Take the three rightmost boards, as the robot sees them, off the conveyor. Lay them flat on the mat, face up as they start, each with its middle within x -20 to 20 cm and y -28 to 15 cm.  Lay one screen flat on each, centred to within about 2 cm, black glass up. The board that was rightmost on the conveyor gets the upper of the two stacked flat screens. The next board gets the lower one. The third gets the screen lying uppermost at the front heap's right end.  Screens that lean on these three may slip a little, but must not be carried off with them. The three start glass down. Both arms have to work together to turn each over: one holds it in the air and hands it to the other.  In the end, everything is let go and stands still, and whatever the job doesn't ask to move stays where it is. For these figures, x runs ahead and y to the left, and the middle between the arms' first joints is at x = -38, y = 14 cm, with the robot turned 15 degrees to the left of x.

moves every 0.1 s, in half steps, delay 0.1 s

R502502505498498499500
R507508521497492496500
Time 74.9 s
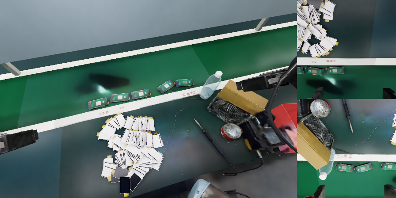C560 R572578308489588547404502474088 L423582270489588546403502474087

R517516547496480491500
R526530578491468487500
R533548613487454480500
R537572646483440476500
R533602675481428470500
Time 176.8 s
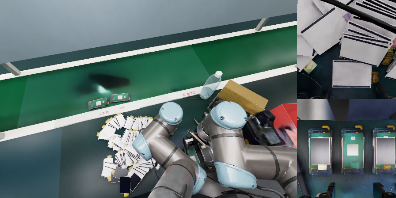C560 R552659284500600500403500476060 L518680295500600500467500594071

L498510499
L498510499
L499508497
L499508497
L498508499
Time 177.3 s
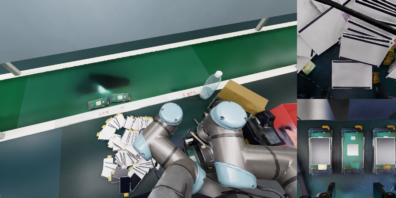C560 R552659284500600500403500476060 L518682295500600500468500595071

L498508499
L498508499
L498508499
L498510499
L498510499
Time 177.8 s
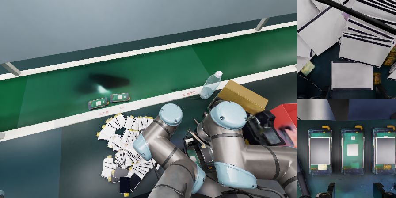C560 R552659284500600500403500476060 L518683294500600500468500595071

L498508499
L498506499
hold
hold
hold
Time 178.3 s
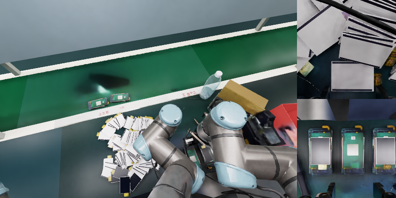C560 R552659284500600500403500476060 L518684294500600500468500595071

hold
L500500500500500500481
L500498500500500500481
L502498501500500500481
hold
L501500498500500500489
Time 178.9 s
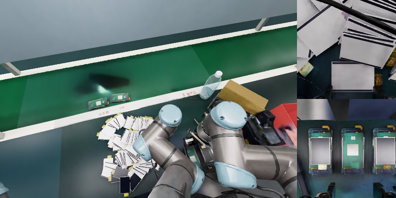C560 R552659284500600500403500476060 L518684295500600500468500595063

L501500498500500500489
L501500498500500500489
R496496500498500504500 L501494498504500491490
R493494501 L501490498507500481490
R490490502496500509500 L501482498512502468490
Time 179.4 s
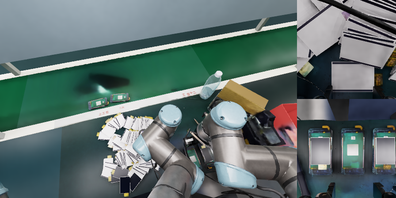C560 R552659284500600500403500476060 L518684294501600500468500595063

R487486503495498511500 L500476500515502456490
R487484504494498513500 L500472500518502446490
R487482504494498513500 L498468499521500441490
R486482506493498514500 L496468498521500437490
R484482505493498514500 L495466497521500437490
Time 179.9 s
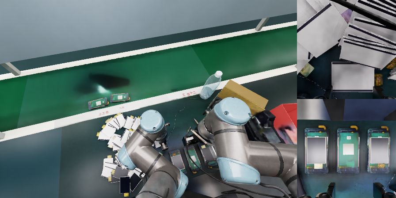C560 R550657285495600497403494475060 L518681294523597508468500595063

R484482505495496515500 L493466496522500437490
R484482505495496515500 L491468496522500437490
R484482505495496515500 L488470496522500437490
R484482505493498514500 L487472496522502437490
R476472508489496521500 L504458500518502451490
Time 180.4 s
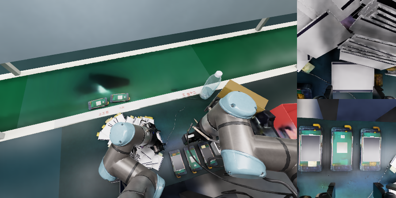C560 R548654285487599494404486474060 L517677294553583518467500595063

R466460510485494530500 L521446506513502466490
R457450514483492538500 L523428507510500476490
R452442516479492546500 L518414509508496479490
R445436517478490552500 L508396511512492477490
R441430520477490555500 L499382511514490471490
